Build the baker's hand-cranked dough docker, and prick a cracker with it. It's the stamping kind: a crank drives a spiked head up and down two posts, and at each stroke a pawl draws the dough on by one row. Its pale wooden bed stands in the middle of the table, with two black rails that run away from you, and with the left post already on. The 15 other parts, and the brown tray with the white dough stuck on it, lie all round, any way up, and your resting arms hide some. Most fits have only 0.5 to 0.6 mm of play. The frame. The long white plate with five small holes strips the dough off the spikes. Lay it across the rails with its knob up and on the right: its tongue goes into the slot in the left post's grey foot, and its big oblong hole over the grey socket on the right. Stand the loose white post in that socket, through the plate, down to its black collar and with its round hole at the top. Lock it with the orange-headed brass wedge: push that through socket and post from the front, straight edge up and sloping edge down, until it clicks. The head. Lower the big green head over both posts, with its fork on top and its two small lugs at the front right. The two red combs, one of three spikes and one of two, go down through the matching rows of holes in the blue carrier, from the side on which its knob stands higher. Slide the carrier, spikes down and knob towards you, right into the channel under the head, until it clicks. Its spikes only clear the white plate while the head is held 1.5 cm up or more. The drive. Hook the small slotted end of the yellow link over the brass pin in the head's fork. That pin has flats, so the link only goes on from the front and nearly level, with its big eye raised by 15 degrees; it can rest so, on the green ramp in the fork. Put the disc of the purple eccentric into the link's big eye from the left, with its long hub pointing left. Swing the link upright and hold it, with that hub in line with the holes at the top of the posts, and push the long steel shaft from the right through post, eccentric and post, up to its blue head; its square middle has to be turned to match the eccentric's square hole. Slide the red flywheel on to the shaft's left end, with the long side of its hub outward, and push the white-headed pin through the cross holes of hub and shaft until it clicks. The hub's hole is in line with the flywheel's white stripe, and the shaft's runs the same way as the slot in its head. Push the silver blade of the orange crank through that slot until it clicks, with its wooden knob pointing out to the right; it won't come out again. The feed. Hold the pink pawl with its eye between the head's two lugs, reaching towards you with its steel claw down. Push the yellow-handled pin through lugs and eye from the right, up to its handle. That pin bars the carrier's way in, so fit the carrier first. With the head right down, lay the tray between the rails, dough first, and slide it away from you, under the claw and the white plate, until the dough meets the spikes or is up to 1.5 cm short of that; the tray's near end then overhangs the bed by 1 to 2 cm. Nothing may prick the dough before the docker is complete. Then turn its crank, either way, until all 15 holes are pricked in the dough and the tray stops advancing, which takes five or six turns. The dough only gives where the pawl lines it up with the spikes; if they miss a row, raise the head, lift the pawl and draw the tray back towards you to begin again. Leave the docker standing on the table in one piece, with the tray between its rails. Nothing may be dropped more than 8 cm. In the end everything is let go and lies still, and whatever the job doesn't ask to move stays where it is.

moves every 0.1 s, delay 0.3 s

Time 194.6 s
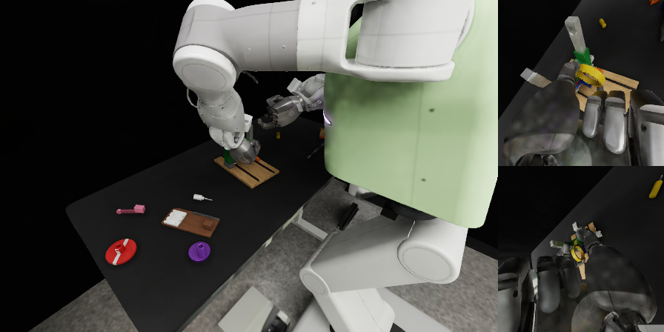C535 R513588454429532563565493576028e635562463 L498614444536530588541580456061e483515357

L498500502
L498501503
L499501502
L500500500
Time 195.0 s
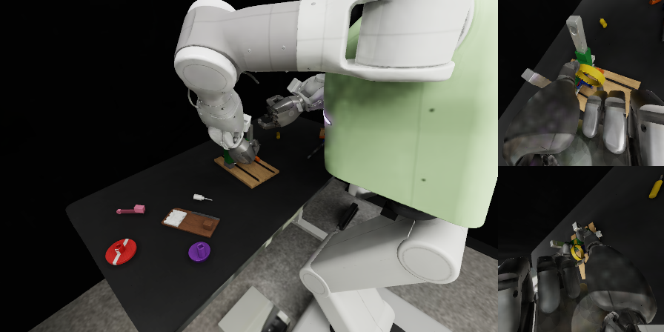C535 R513588454429532563565493576028e635562463 L497614444536530588541580456061e483516358

hold
hold
hold
L500500500500500500514
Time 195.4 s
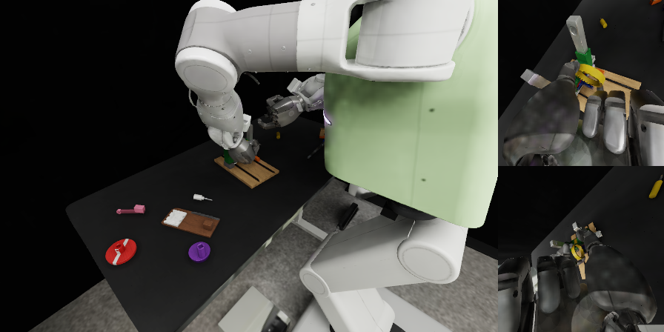C535 R513588454429532563565493576028e635562463 L497615445536530588541580456061e484516359

L500500500500500500511
L501499500500500500517
L502498499500500500511
L500497496500500499505
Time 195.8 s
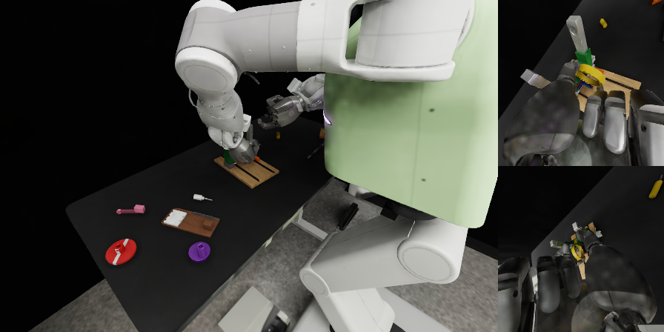C535 R513588454429532563565493576028e635562463 L497615445536530588541580456063e483516358

L498497493
L497497491
L496497490
L496496489e498490496
